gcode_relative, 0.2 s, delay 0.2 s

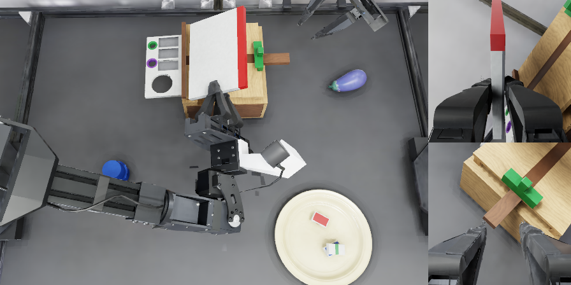R 255 -156 167, -37 70 -61, 73 62 28, 29. L 134 5 176, 100 2 0, 1 -49 -87, 10. Camera -116 8 679, 30 1 -95, -1 -100 -1

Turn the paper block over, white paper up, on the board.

T1 G91 G1 X-2.8 Y-3.1 Z-1.0 A1.9 B3.1 C-4.5 S29.7
T2 G91 G1 X1.7 Y-0.1 Z-22.1 A1.6 B0.0 C0.5 S0.0
